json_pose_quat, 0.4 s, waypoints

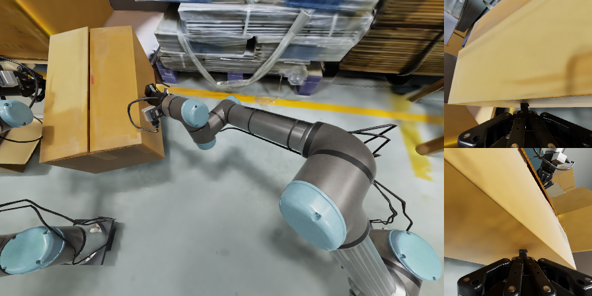R 522 301 343, 53 76 -38, 46 13 88, 0. L 570 674 365, 67 -28 -69, -74 -17 -65, 0. Camera 74 -8 854, 41 1 -91, 1 -100 -1
{"right": {"position": [0.522, 0.301, 0.343], "rotation": [0.085, 0.368, 0.746, 0.549], "gripper": 0.000}, "left": {"position": [0.570, 0.674, 0.365], "rotation": [0.140, -0.670, 0.629, -0.370], "gripper": 0.000}}

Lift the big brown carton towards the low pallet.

{"right": {"position": [0.554, 0.313, 0.342], "rotation": [0.080, 0.360, 0.749, 0.550]}, "left": {"position": [0.597, 0.680, 0.367], "rotation": [0.143, -0.673, 0.622, -0.374]}}
